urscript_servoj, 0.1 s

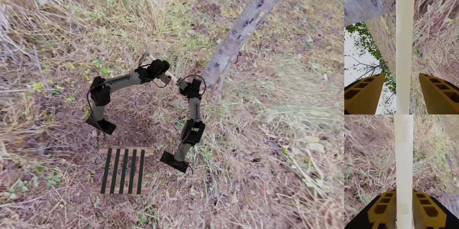R joints 15 122 99 -24 -24 -60, 524 -97 234, 49 56 -66, 87 -24 44, 21. L joints -29 116 100 -17 -16 95, 536 71 316, 84 -13 -52, -45 35 -82, 66. Camera -3 -129 1100, 31 0 -95, 44 -89 14
servoj([0.2598, 2.1217, 1.7206, -0.4211, -0.4230, -1.0484]) # right
rq_move(197) # right
servoj([-0.5053, 2.0320, 1.7505, -0.3021, -0.2864, 1.6552]) # left
rq_move(77) # left

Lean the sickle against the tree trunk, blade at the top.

rq_move(255) # right
servoj([-0.5209, 1.9447, 1.6713, -0.3218, -0.2975, 1.6431]) # left
rq_move(75) # left
